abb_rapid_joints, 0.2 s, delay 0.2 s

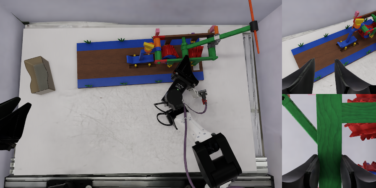R joints 25 128 65 63 60 90, 541 -197 140, 82 -58 1, 3 1 -100, 28. L joints 10 67 89 -28 36 -2, 340 264 444, 89 -44 -9, -43 -90 9, 23. Camera 310 -6 841, 13 -1 -99, 0 -100 1
T_ROB_R: MoveAbsJ [24.7,127.6,65.0,62.9,60.4,90.3], vmax, fine, tool0;
T_ROB_R: g_MoveTo 27.9;
T_ROB_L: MoveAbsJ [9.9,67.5,89.1,-27.8,35.7,-1.9], vmax, fine, tool0;
T_ROB_L: g_MoveTo 23.0;

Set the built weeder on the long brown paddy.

T_ROB_R: MoveAbsJ [24.9,129.5,63.9,63.5,60.6,90.4], vmax, fine, tool0;
T_ROB_R: g_MoveTo 0.0;
T_ROB_L: g_MoveTo 24.2;
